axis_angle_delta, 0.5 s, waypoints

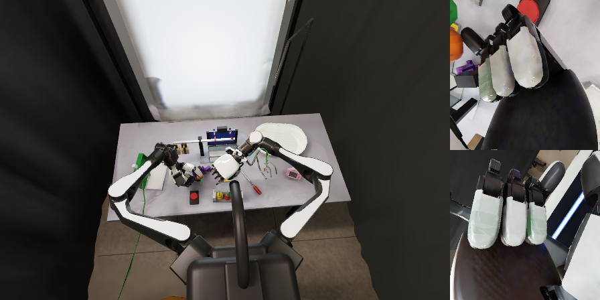R 280 10 215, -40 -2 -92, 42 -90 -16, 18, tips 33 91 72, 37 50 76, 25 72 2, 41 69 -11, 56 66 -23. L 329 140 137, 15 -94 -32, -19 29 -94, 29, tips 29 -101 73, 31 -49 80, 11 -76 7, 25 -76 -5, 40 -76 -18. Camera -139 41 1219, 50 -3 -87, -5 -100 1

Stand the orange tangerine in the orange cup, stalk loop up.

right gripper: 2.4; thumb: 0.0 0.0 0.0; index: 0.0 0.0 0.0
left position: -3.5 -8.7 1.6; rotation: -0.39 0.79 0.48 43.3; gripper: 0.0; thumb: 0.0 0.0 0.0; index: 0.0 0.1 0.0
